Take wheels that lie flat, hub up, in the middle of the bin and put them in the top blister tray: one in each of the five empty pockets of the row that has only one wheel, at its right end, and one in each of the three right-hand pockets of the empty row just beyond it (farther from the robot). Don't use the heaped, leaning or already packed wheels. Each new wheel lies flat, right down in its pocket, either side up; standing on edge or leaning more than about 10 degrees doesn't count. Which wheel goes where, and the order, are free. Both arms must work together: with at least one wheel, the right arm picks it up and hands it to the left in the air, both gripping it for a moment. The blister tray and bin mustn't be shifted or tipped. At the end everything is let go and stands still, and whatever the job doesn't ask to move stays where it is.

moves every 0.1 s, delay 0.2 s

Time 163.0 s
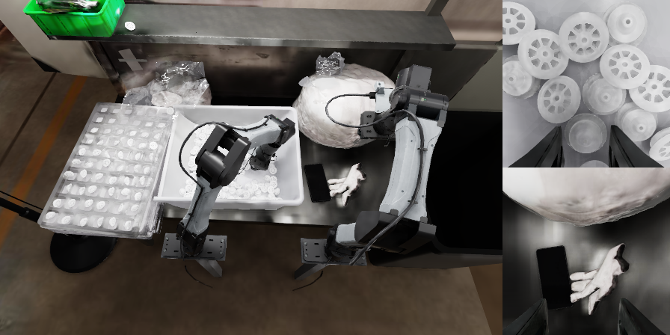C562 R582651361501590544600501496046 L502721373469595507528502596032

L500500500500500500495
L500500500500500500492
L500500500500500500492
L500500500500500500492
L500500500500500500492
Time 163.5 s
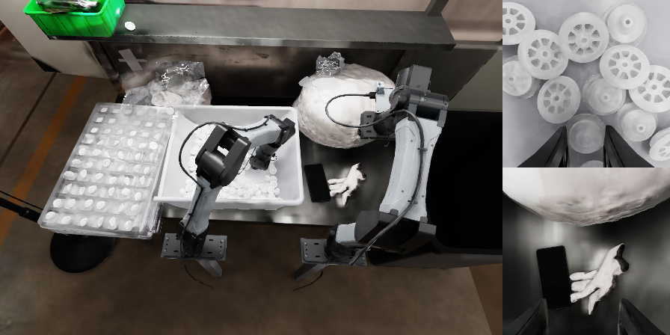C562 R582651361501590544600501496046 L502721373469595507528502596024

L500500500500500500492
L500500500500500500495
L500500500500500500495
L500500500500500500506
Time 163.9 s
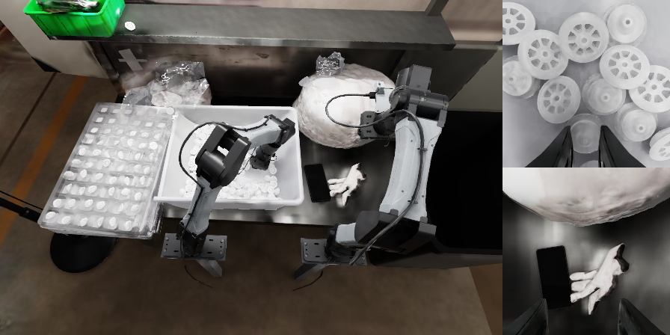C562 R582651361501590544600501496046 L502721373469595507528502596020

hold
hold
hold
L501493501502500499500
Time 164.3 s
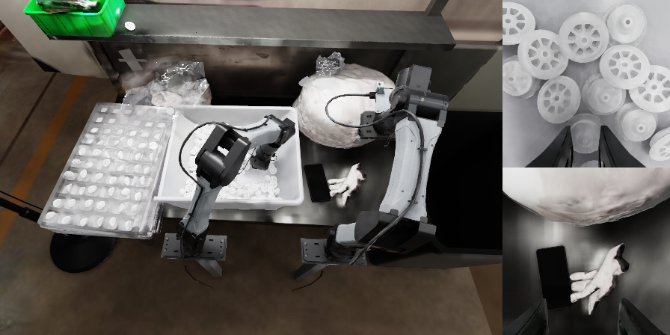C562 R582651361501590544600501496046 L502721373469595507528502596020

L502486503504500497500
L502472506509501494500
L503457509513501490500
L490452513512506492500
L477455516508512495500
L469467515504515499500
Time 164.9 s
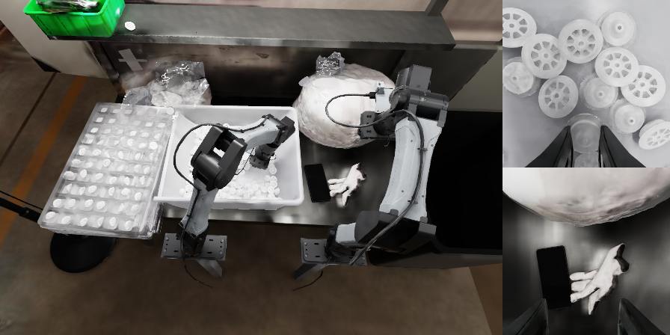C562 R582651361501590544600501496046 L503716373473595514529494596020

L460474517502515501500
L459476516502516501500
L457475516502517501500
L469478512502514501500
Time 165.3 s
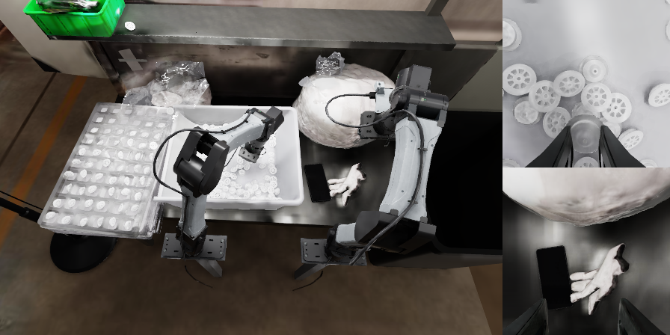C562 R582651361501590544600501496046 L494709377477595520539490592020

L469478512502515501500
L466479513502517501500
L458477514502518501500
L470479510502514500500
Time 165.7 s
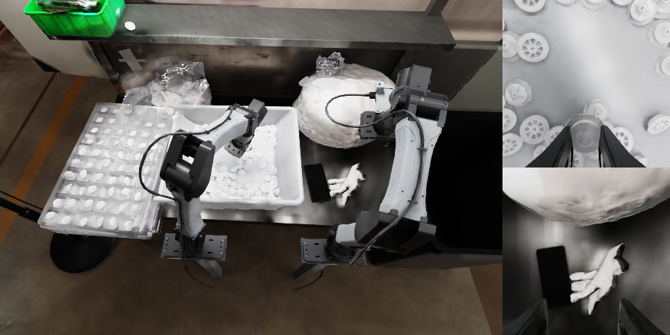C562 R582651361501590544600501496046 L483705381478595523550491586020

L473480509501516500500
L470481510501517499500
L461479513501518499500
L472480509502515499500
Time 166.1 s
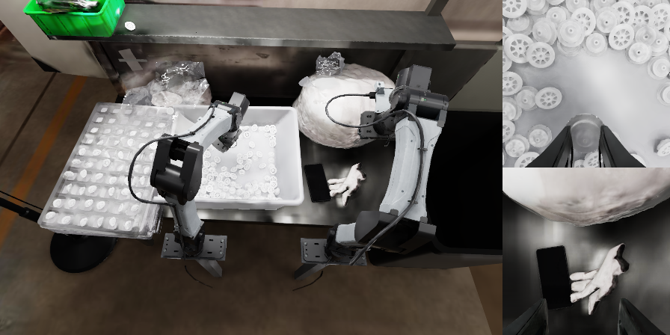C562 R582651361501590544600501496046 L472702384479594526561492579020

L474480509502517499500
L472479510502518499500
L463477513502518499500
L474477511504515499500
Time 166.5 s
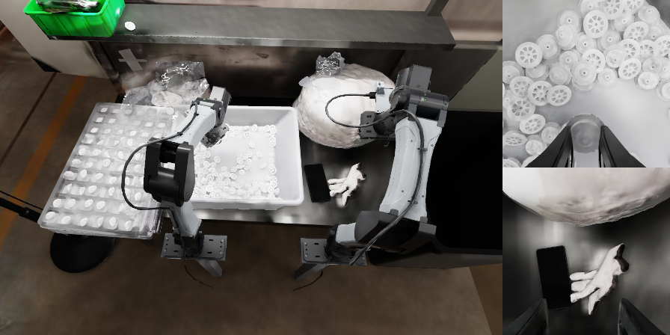C562 R582651361501590544600501496046 L461699387481595527570494571020

L475474515505517499500
L472471518506518499500
L463468521507518499500
L474472517507515499500
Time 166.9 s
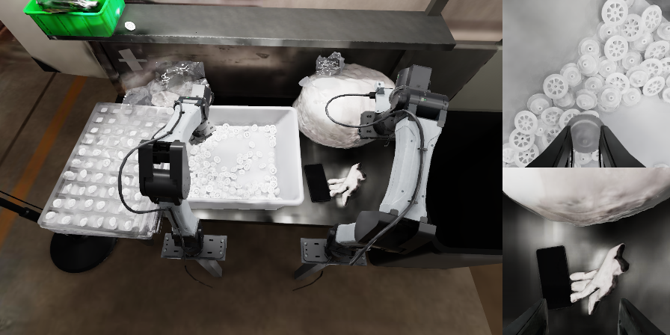C562 R582651361501590544600501496046 L450699388484595526579497562020

L475476517506517499500
L471478519505518499500
L462477522505519499500
L472483516504516500500
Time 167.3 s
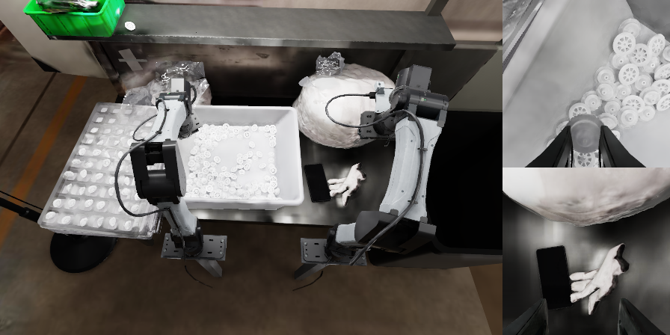C562 R582651361501590544600501496046 L440694391487595530586495551020

L474485515503518500500
L471485516503519500500
L461484519504520500500
L472485514504516500500
